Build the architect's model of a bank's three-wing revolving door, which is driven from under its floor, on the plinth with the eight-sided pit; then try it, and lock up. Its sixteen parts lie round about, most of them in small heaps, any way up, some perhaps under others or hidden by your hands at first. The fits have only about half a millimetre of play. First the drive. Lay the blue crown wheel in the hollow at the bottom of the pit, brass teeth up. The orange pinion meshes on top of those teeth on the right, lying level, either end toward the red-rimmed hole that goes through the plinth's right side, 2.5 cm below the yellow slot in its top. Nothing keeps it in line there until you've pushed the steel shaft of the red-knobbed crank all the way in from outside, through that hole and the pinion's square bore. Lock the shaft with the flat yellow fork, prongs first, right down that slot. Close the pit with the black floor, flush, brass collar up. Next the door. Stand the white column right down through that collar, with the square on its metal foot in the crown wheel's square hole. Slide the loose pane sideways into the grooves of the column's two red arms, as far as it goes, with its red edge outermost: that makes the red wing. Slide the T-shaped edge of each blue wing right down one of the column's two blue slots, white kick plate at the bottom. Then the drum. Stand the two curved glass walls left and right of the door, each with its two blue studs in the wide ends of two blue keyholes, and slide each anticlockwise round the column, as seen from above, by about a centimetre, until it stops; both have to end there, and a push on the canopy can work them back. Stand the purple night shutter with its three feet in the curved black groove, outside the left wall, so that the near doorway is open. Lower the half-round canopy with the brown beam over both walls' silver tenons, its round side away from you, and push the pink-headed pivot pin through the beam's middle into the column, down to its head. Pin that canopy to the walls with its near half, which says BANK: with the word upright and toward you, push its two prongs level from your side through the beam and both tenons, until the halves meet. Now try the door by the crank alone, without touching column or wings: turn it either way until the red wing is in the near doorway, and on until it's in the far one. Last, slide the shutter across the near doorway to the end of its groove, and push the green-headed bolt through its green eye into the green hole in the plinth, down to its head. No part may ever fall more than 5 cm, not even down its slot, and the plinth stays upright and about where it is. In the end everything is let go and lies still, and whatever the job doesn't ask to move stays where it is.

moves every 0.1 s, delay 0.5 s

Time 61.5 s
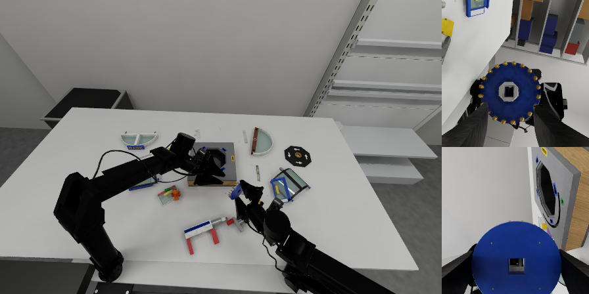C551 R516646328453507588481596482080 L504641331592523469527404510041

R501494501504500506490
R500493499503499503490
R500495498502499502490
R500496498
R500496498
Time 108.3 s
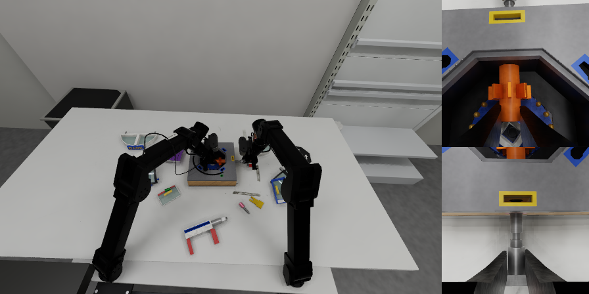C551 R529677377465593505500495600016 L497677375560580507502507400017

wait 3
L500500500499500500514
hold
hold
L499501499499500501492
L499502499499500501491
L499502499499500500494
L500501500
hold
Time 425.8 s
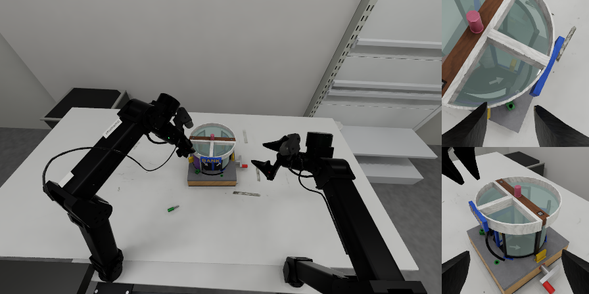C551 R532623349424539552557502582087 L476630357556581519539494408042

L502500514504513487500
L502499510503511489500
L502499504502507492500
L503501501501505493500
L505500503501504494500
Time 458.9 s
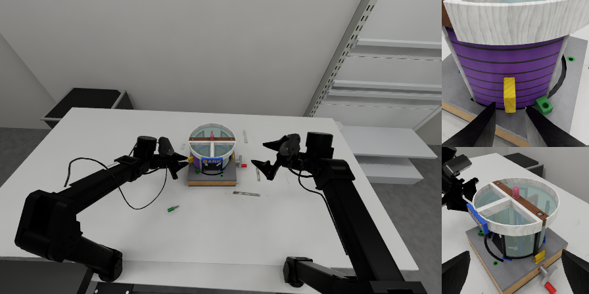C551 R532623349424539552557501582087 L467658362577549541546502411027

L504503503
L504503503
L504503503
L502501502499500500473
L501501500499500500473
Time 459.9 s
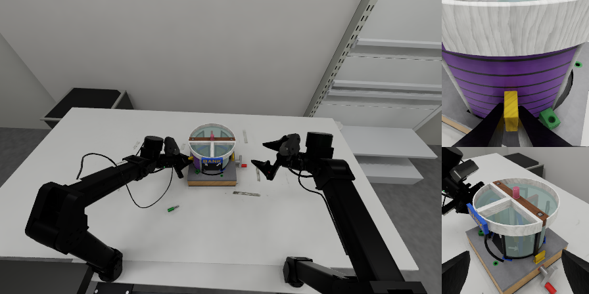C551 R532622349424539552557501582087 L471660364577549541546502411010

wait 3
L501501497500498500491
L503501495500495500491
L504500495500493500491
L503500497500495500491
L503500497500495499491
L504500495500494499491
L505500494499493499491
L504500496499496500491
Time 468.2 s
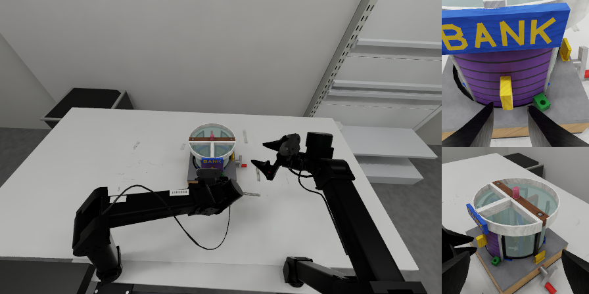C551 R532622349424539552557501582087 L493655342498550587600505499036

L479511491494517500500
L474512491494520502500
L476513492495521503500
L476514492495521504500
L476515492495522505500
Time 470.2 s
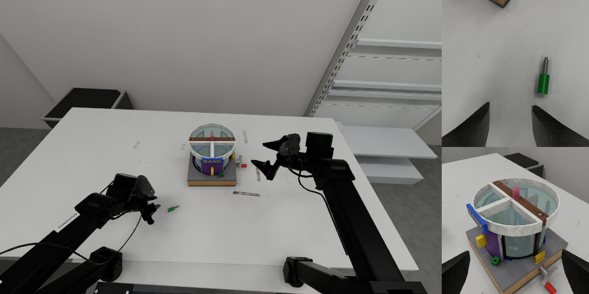C551 R532622349424539552557501582087 L439673319545582536557504418037

L513501500503504494500
L512500502503503494500
L511499502503502494500
L511499502503502494500
L511499501503503494500
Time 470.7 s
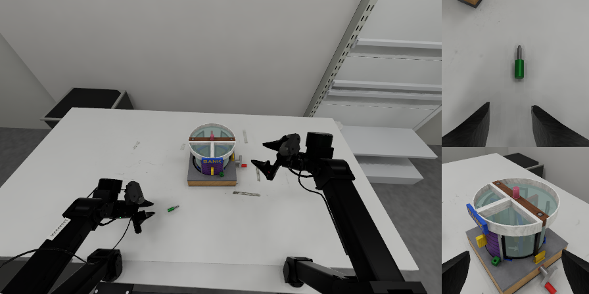C551 R532622349424539552557501582087 L439673314557576531548500412037

L510498501503502495500
L507496501502502496500
L505495501501501497500
L504495500501501497500
L504495500501501497500
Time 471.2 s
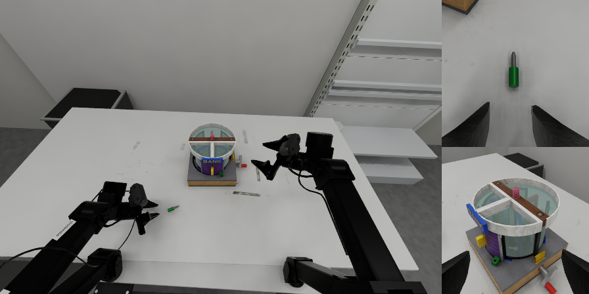C551 R532622349424539552557501582087 L442676315561573532546500411037

L504495500501502497500
L503496500
L502498500
hold
hold
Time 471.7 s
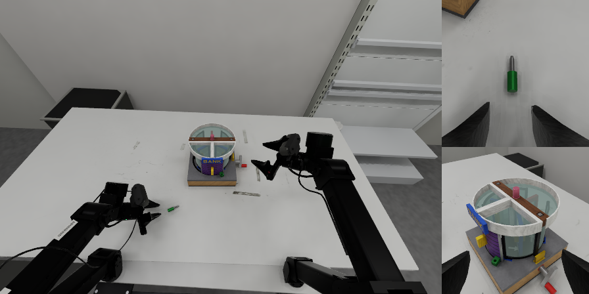C551 R532622349424539552557501582087 L443676315562571532545500411037

hold
L508509504
L516518508501500500500
L516518511
L512513513502497501500
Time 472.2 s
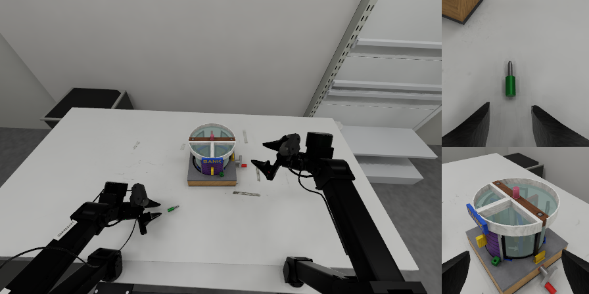C551 R532622349424539552557501582087 L444675315564570531544499410037

L508509510502498501500
L505508508
L503506506
L503504505
L502504504
L501504503
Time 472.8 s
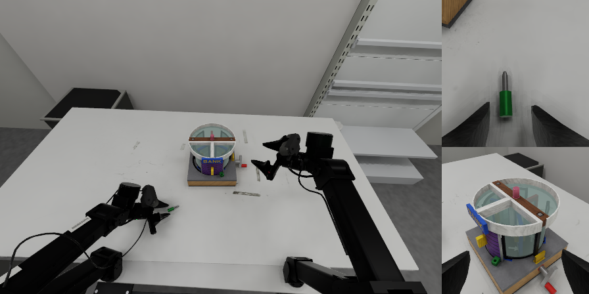C551 R532622349424539552557501582087 L451682318565569531542500409037

L500503502500498501462
L499501502500498501462
L498501502500498501477
L498501502500499501490
L498501502500499501490
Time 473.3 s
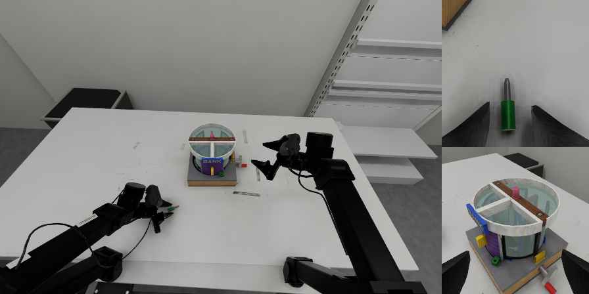C551 R532622349424539552557501582087 L453684319565569531543501409037

L499501501500499501490
L499494501
L499487500
L500474499
L500466498
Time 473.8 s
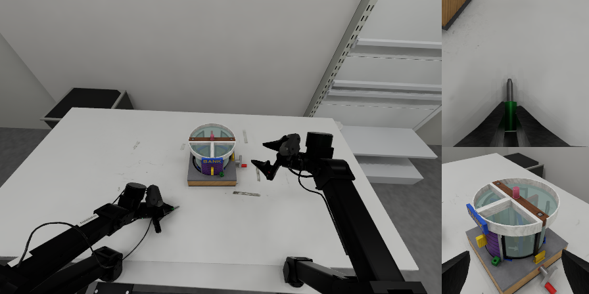C551 R532622349424539552557501582087 L453684319565569531543500410011

L500478497
L499495495
L499502496
hold
hold
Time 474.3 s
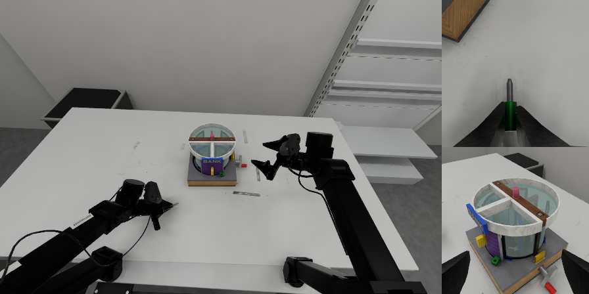C551 R532622349424539552557501582087 L453674320564569534544503410011

hold
R514497494500499499500 L495501497503504504490
R527494488499499498500 L489503495506507509490
R523495487 L489503495506507509490
R520494483 L489503496505508511490
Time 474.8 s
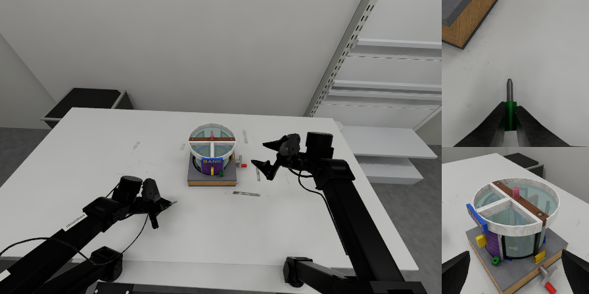C551 R532622349424539552557501582087 L452673320564570532544501410011

R524490480 L489501497505509513490
R518491483 L491502498504507511490
R515489480500498502500 L493501498503508512490
R519485478501499503500 L494499499503510514490
R514487481501499503500 L495499499502508511490
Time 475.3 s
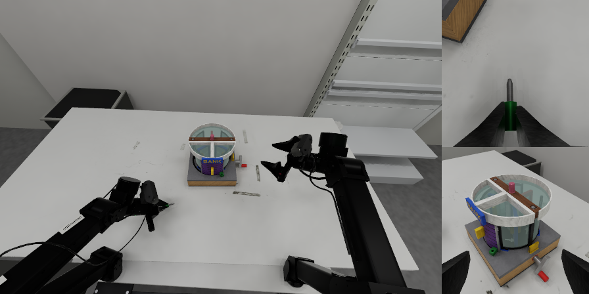C551 R542620345425541553558501582087 L449674318559574532536511407011

R504495489500498502500 L495499500501509512490
R500499496 L496497501501511515490
L497495503501512518490
L498495504500512518490
L500494506500512518490
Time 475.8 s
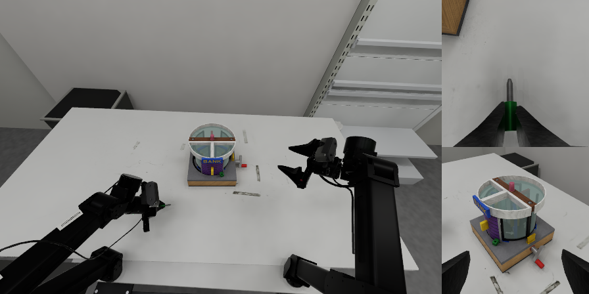C551 R552613337425538554558500581087 L445673318548582530521522405011

L502493506500512518490
L505492507501512518490
L507492509501512518490
L510493510501512518490
L512493510501512518490
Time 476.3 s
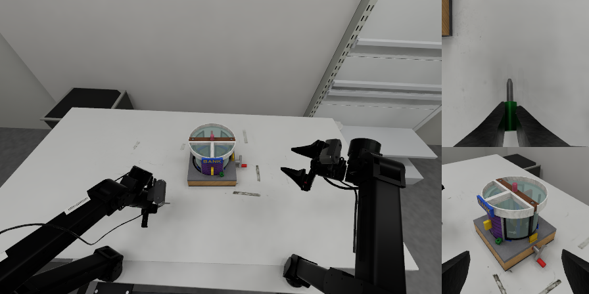C551 R552613336424538553558501582087 L445670321531592525498527404011

L515492510502512518490
L517492510503512518490
L519493509504513518490
L520493509504513517490
L522493509505513517490
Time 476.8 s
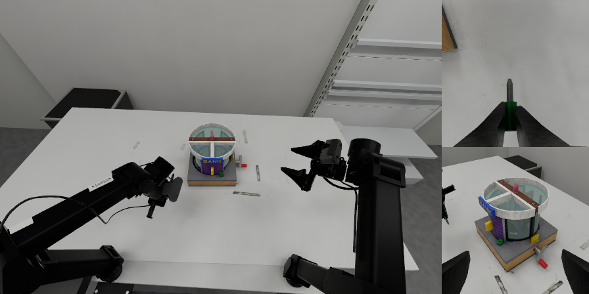C551 R552613336424538553557501582087 L451666327509597523472525407011

L523492509506513517490
L525492508506514516490
L527492508506514516490
L529492507506514516490
L529492506507514516490
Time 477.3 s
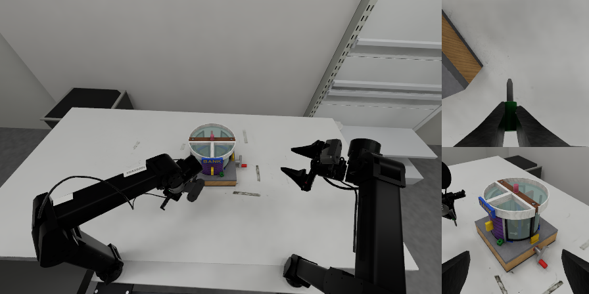C551 R552613336424538553557501582087 L463661332491595531447522418011

L530491507507515515490
L531491507507515515490
L518495505504510511490
L516494507504510511490
L523490511505512511490
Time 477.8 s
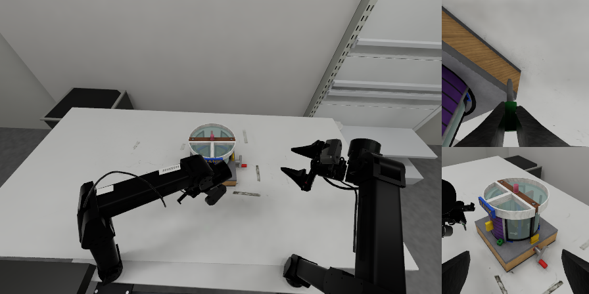C551 R552613336424538553557501582087 L479657336480587546426517435011

L520493509504511510490
L516494514503511510490
L514491521503511510490
L514492523503510510490
L508496515502507509490
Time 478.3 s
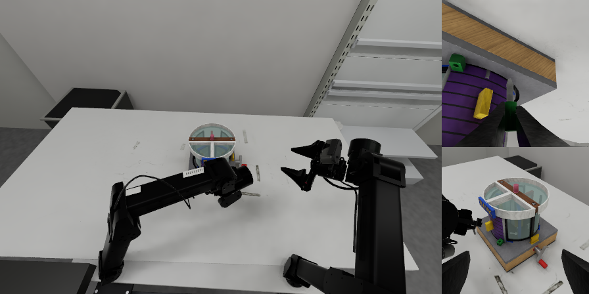C551 R552613336424538553557501582087 L493652340478578558414512451011

L504506510501506508490
L502512509501505507490
L503514510501504505490
L504511509502504504490
L503509506501503504490
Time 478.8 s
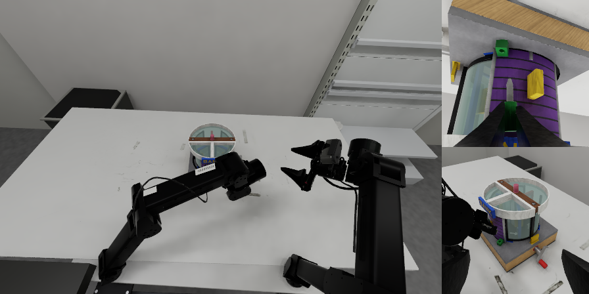C551 R552613336424538553557501582087 L501647348481573566407507465011

L501508503501501503490
L499509502
L499510501
L499509502
L499507501
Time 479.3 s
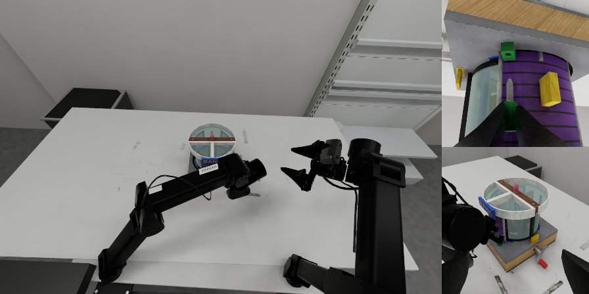C551 R552613336424538553557501582087 L503652352481571568404502471011

L499504501
hold
hold
hold
hold
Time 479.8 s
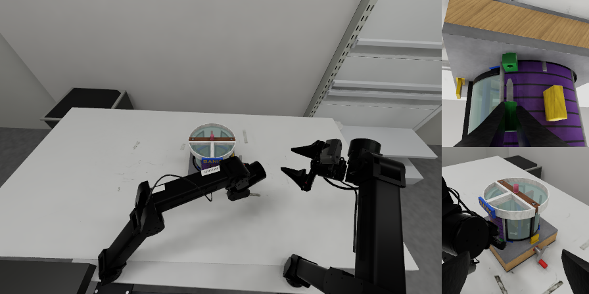C551 R552613336424538553557501582087 L503656352480571568404501471011

hold
hold
hold
L500502501
L500504501
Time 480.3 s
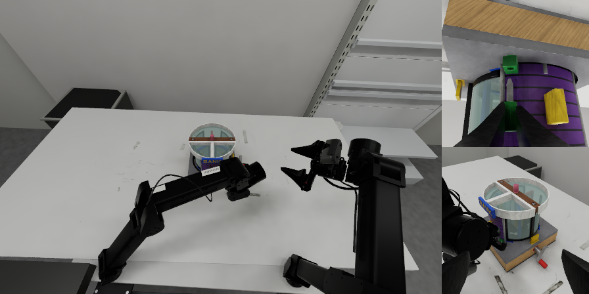C551 R552613336424538553557501582087 L503656352480570568404501471011

L500505501500501500490
L499505501
L500502501
L500501501
L500502501
L500502501
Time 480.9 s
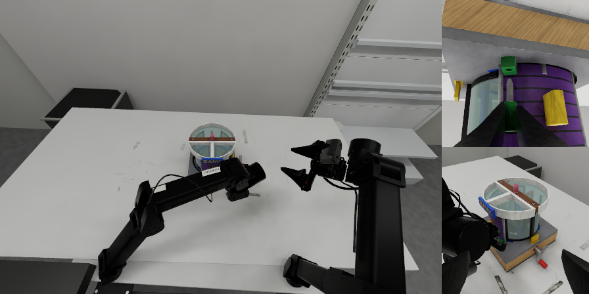C551 R552613336424538553557501582087 L502657352479570568404499471011

L501502500
L500502500
L500502500
L501502500
L500502500
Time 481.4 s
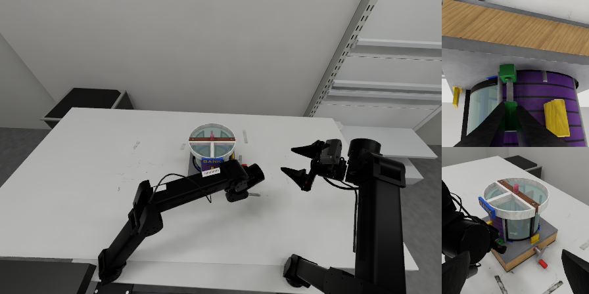C551 R552613336424538553557501582087 L502659352480570568404499472011

L500503500
L500504500
L501505500
L501506500
L501507500
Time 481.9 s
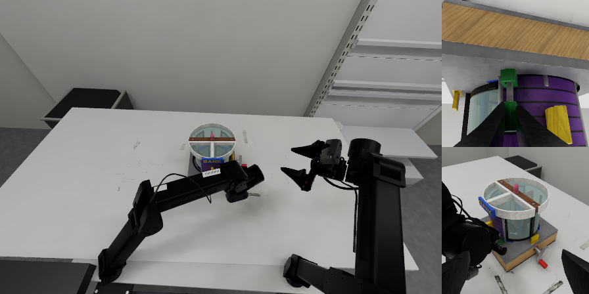C551 R552613336424538553557501582087 L502661352480570569404500472011

L500505500
L500503500
L501503499
L501502499
L501502499
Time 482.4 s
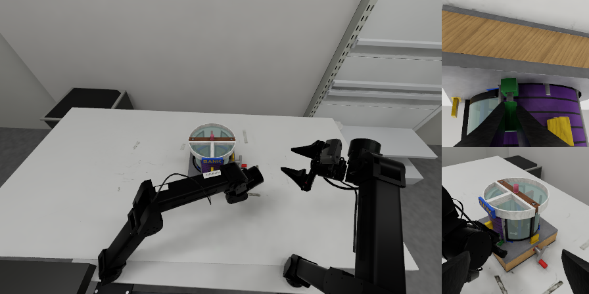C551 R552613336424538553557501582087 L502663352480570569404500472011

L501503498
L501503498
L501503498
L501503498
L501503498
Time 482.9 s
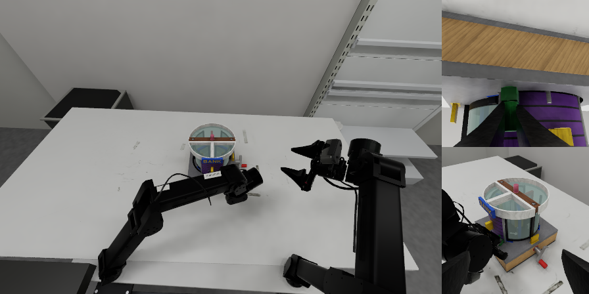C551 R552613336424538553557501582087 L502665353480570569404500472011

L501503498
L501503498
L501503498
L501502499
L500502499
L500502499
L501502499
L501502499
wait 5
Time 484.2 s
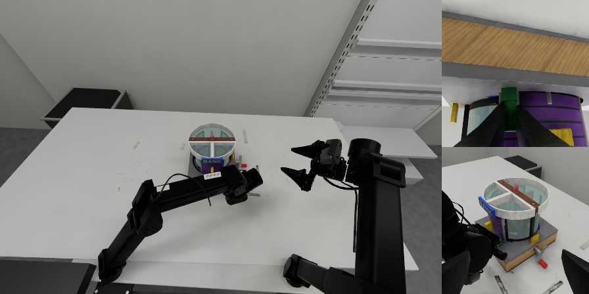C551 R552613336424538553557501582087 L502665353480569569404500472011

hold
L500501499499501500516
L500501499499501500516
L500500500499500500512
L498493504503499501500
L497494504503499501500
L497496503
L499496502
L502489494
L504482486
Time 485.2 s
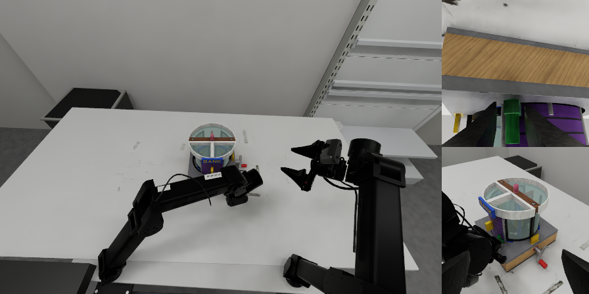C551 R552613336424538553557501582087 L503666351481572567404500473025

L501472473499498498540
L497464464498497496540
L481463465496492491540
L468469470493489487529
L463479479492487486516
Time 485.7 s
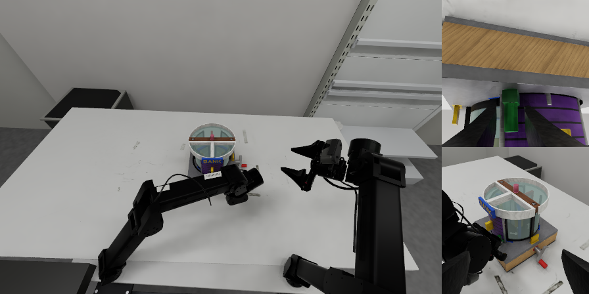C551 R552613336424538553557501582087 L503663350480571568404500472025

L465487484491486485505
L479495491493491490500
L481497494493491490500
L478499495492489489500
L475497497491486486500
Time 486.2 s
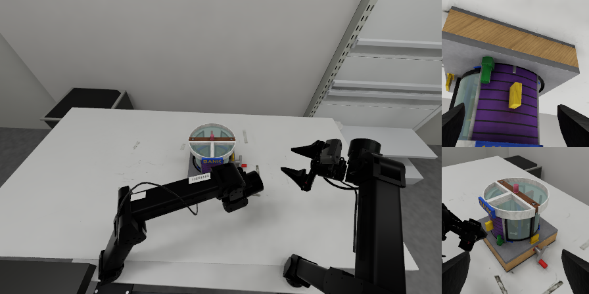C551 R552613336424538553557501582087 L494646336484577562409512461086

L476497498490486485500
L479499498490486485500
L481499498490487485500
L483499498490487485500
L484498499491487484500
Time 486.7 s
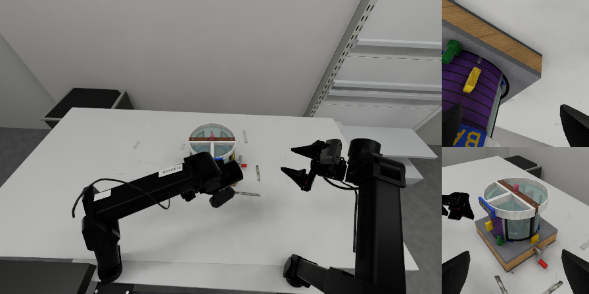C551 R552613336424538553557501582087 L481644334487586550420521443087

L485497499492487483500
L487496499492487483500
L488494500492487483500
L489494500492487483500
L490492500493488482500
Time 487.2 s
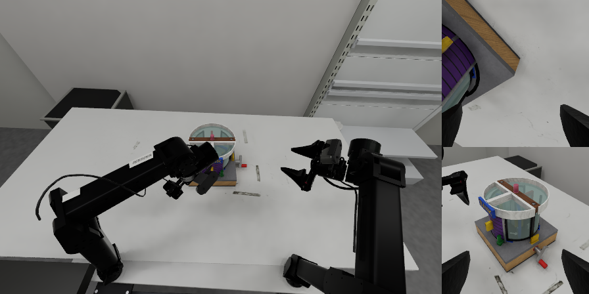C551 R552613336424538553557501582087 L468643335498594533442525422087

L491491500494488482500
L491490500495488481500
L491489501495488481500
L492487501496488481500
L493486501496489481500
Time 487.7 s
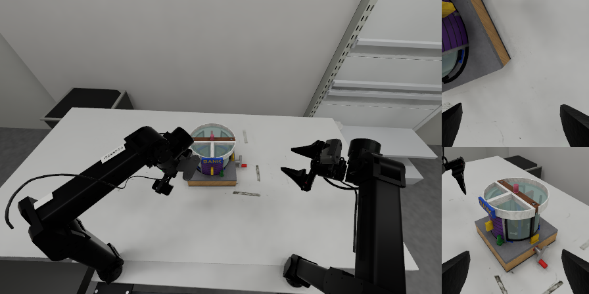C551 R552613336424538553557501582087 L461641335513596523465526410087

L494485502497489480500
L495484503498489480500
L496483504499489480500
L496482504499490480500
L496482505500490479500
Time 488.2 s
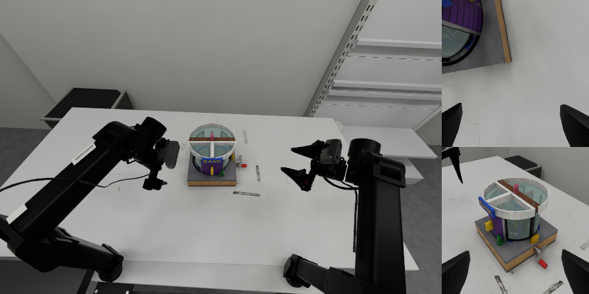C551 R552613336424538553557501582087 L454637336533592521491525404087

L496481506501490479500
L497480507502491479500
L497480508502491479500
L497480510503491479500
L497480511503492479500
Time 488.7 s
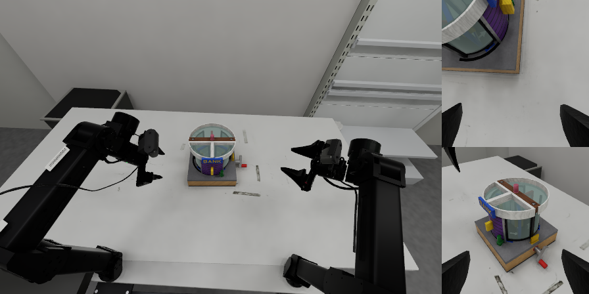C551 R552613336424538553557501582087 L449631338553581526517520404087

L499482513503493479500
L500484512503495481500
L501487510503497486500
L503490508502498489500
L505493507502499490500
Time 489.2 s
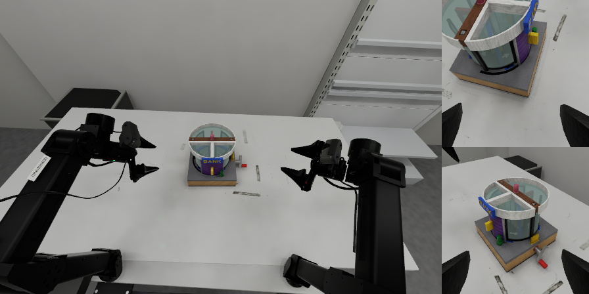C551 R552613336424538553557501582087 L446624342569562538538513409087

L505494508502500491500
L505494508502500491500
L505494507502500491500
L504494506502500492500
L503493504502500495500
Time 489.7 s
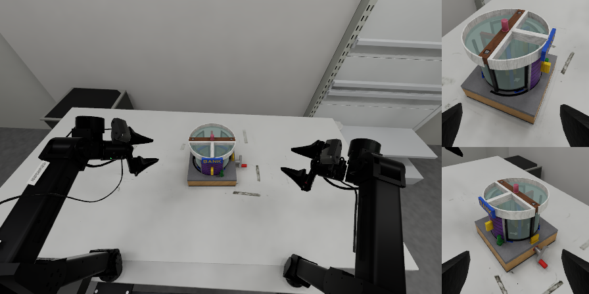C551 R552613336424538553557501582087 L446622347577546544547505412087

L502493501502501497500
L502495500
L502495499
L502495499
L502495499
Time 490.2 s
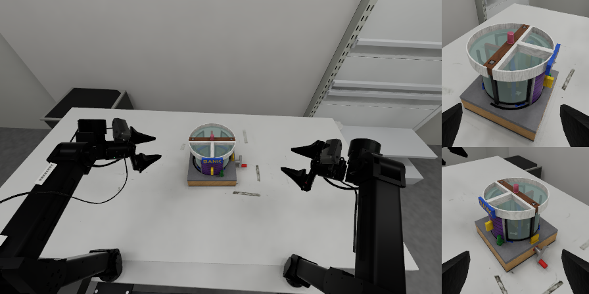C551 R552613336424538553557501582087 L447622350581538545549500413087

L501496499
L501498500
hold
hold
hold
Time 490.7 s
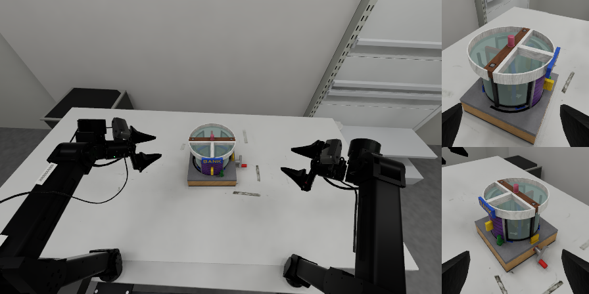C551 R552613336424538553557501582087 L447621350581537545548500412087

hold
L507496512499504503460
L513492525498508506460
L513496524498509507469
L515504522497510508488
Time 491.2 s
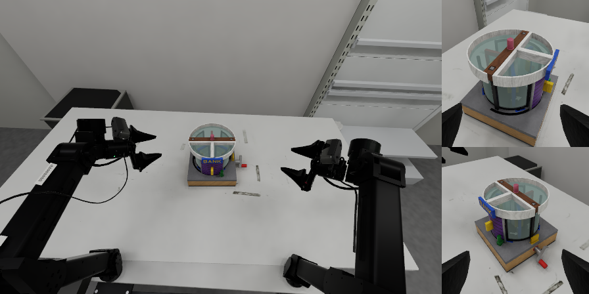C551 R552613336424538553557501582087 L447621350582536545548501412087

L519504524497512508500
L515507518497509507500
L516514515497509507500
L521515518498512508500
L516515514498510507500
